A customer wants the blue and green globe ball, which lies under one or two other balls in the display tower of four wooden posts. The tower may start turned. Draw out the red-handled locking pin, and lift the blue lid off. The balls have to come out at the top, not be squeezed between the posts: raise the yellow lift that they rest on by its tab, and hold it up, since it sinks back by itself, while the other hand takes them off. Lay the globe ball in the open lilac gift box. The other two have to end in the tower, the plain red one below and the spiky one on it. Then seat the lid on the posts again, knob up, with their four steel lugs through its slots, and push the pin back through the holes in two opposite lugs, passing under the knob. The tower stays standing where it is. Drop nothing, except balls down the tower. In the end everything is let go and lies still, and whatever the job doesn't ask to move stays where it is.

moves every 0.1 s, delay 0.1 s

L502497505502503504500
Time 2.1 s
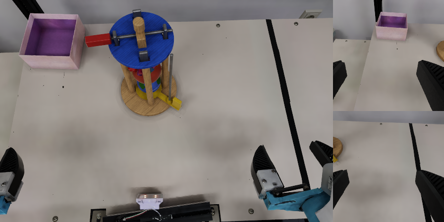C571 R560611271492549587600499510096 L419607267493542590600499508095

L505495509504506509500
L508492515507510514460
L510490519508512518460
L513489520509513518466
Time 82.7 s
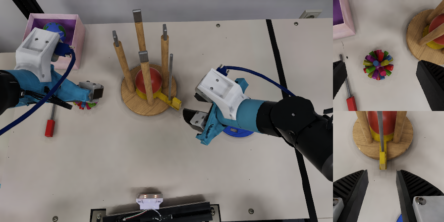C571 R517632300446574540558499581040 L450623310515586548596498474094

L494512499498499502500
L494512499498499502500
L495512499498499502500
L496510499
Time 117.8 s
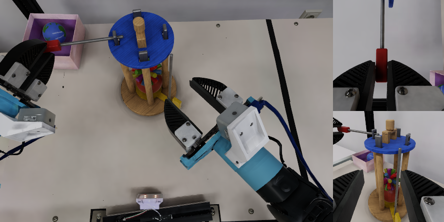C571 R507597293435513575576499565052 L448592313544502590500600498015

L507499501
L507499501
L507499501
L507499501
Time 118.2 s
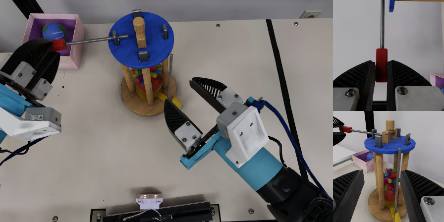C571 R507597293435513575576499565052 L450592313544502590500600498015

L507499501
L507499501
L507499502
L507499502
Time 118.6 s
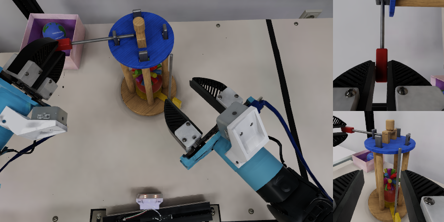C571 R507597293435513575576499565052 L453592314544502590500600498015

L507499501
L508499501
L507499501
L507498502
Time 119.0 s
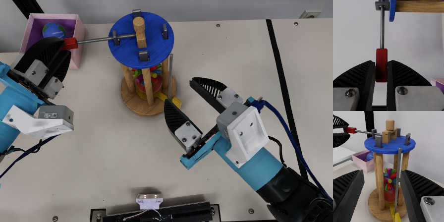C571 R507597293435513575576499565052 L455592314544502590500600498015

L507498501
L507498501
L507499501
L508499501
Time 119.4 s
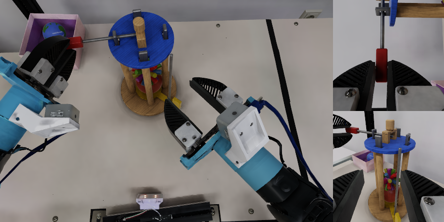C571 R507597293435513575576499565052 L458591314544502590500600498015

L508499501
L508498501
L508498502
L507498501
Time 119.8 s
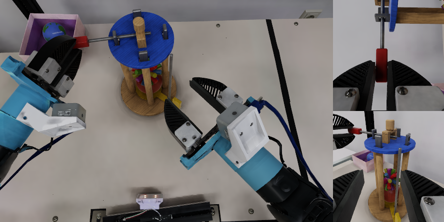C571 R507597293435513575576499565052 L460591315544502590500600497015

L507498501
L508498501
L507498501
L506498501
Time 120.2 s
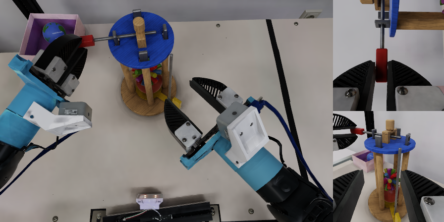C571 R507597293435513575576499565052 L463591315544503590500600497015

L506498501
L504498501
L502498500
L501498500
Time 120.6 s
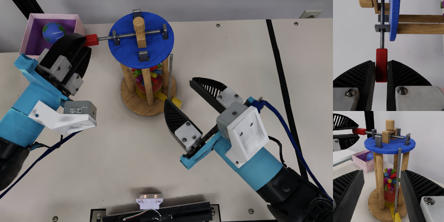C571 R507597293435513575576499565052 L464591316543503590500600497015

L501498500
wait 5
L502500499
L503501498501502499490
L503501499
L502501499
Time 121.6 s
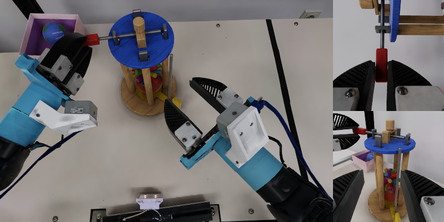C571 R507597293435513575576499565052 L465591316544502590500600498015

L501501498
hold
hold
L500501499
L500502499
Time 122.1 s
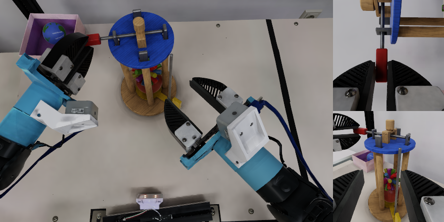C571 R507597293435513575576499565052 L465591316545501589500600498015

hold
hold
hold
hold
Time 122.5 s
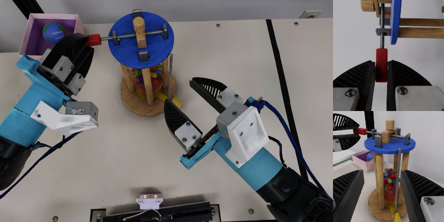C571 R507597293435513575576499565052 L465591316545501589501600498015

L498501499
L495501500
L495501500500499501490
L495500500
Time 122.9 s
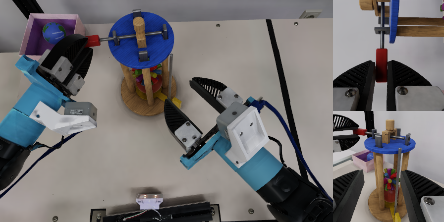C571 R507597293435513575576499565052 L465592316545501589501600498015

L498500500
L500499500
hold
hold
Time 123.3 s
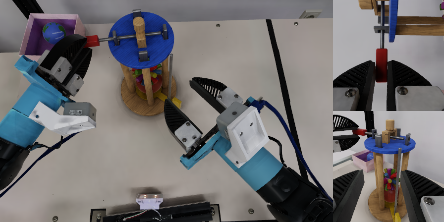C571 R507597293435513575576499565052 L465592316545501589500600499015

hold
hold
hold
hold
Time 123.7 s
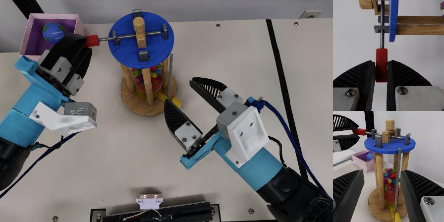C571 R507597293435513575576499565052 L464592316545501590500600499015

hold
hold
L501499500
L502499500
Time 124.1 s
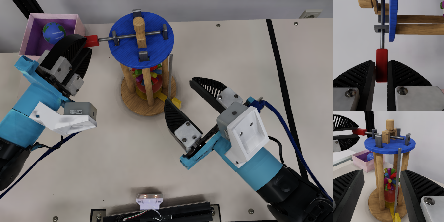C571 R507597293435513575576499565052 L464592316544501590500600498015

L503498500
L504498500501501500490
L505498501
L506498502
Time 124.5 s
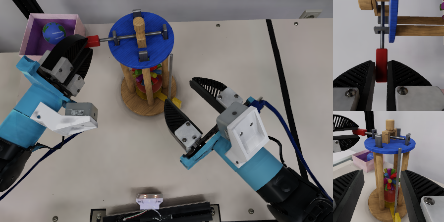C571 R507597293435513575576499565052 L465592315544502590500600498015

L509497502
L511498502
L512498502
L512498503
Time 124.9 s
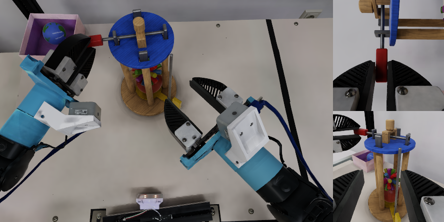C571 R507597293435513575576499565052 L467592316544501590500600498015

L511498502
L509498502
L508499502
L507499502
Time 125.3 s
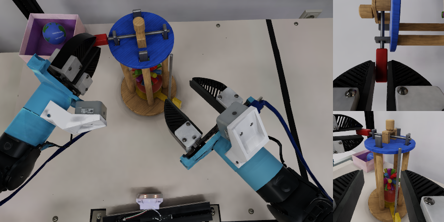C571 R507597293435513575576499565052 L469591316544501590500600499015

L505499502
L504499501
L504498501
L504498501
L503498501
L503499501
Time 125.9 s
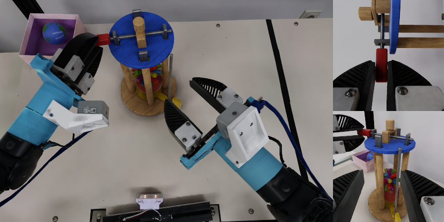C571 R507597293435513575576499565052 L470592316544501590500600499015

L502499501
hold
L500498500
hold
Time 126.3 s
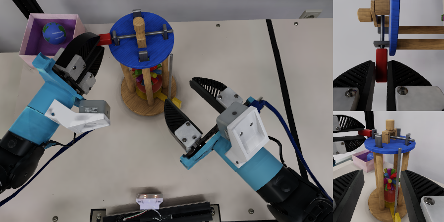C571 R507597293435513575576499565052 L470592316545501589500600499015

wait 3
L500499500500500499533
L500499500500500499533
L500500500500500500525
L499501500499500500507
L499502500
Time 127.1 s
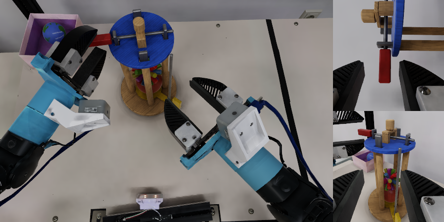C571 R507597293435513575576499565052 L471591316545500589501600500047

L500502500
L500502500
L498502499
L497502498
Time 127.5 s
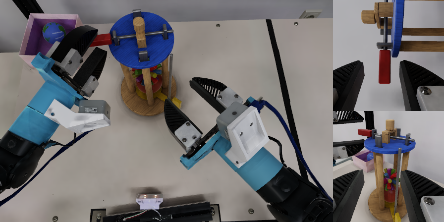C571 R507597293435513575576499565052 L471591316545500589501600499047

L492502487
L489501479
L487504476
L491506483
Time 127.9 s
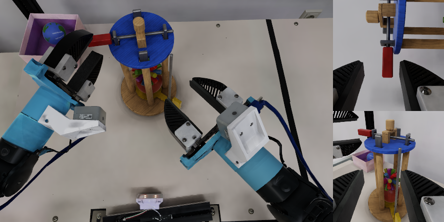C571 R507597293435513575576499565052 L469590312546499589501600500047

L492506485
L492505486
L492505487
L493506488
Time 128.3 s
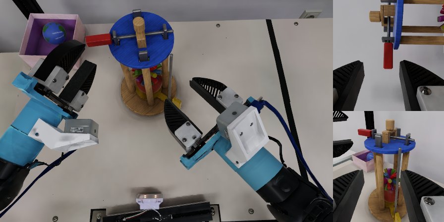C571 R507597293435513575576499565052 L466589307546499589501600500047

L494506489
L494506490
L495506490
L496506492
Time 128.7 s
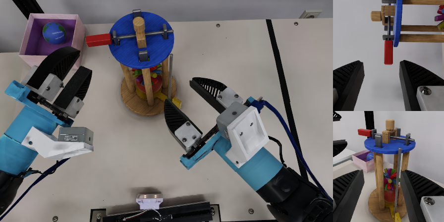C571 R507597293435513575576499565052 L465589304546499589501600500047

L496506494
L497506495
L498506496
L498506497
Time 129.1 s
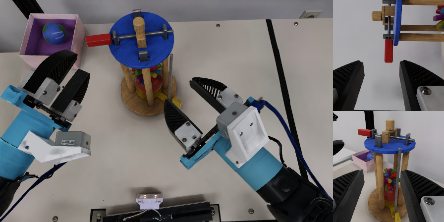C571 R507597293435513575576499565052 L464589303546499589501600500047

L498506498
L499506498
L499506498
L499505498
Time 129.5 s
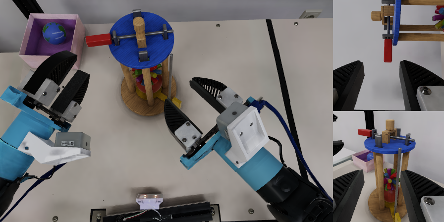C571 R507597293435513575576499565052 L464590303546500589501600500047

L499503499
hold
hold
hold
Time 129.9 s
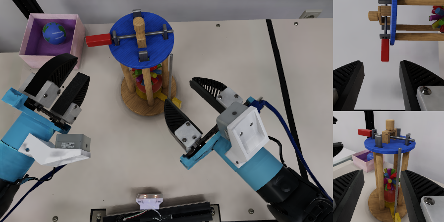C571 R507597293435513575576499565052 L464591303546501589501600499047

hold
hold
hold
hold
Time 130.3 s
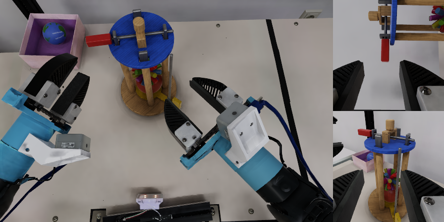C571 R507597293435513575576499565052 L464591303546501589501600499047

hold
hold
hold
hold
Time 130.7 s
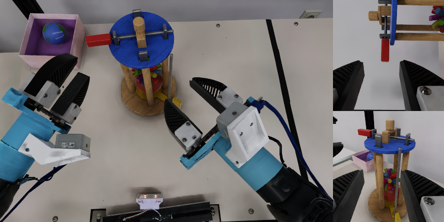C571 R507597293435513575576499565052 L464591303546501589501600499047

hold
hold
hold
hold
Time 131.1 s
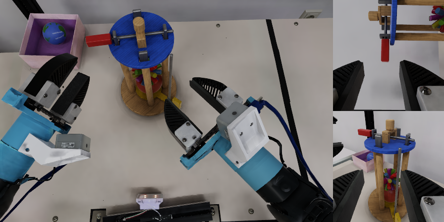C571 R507597293435513575576499565052 L464591303546501589501600499047

done
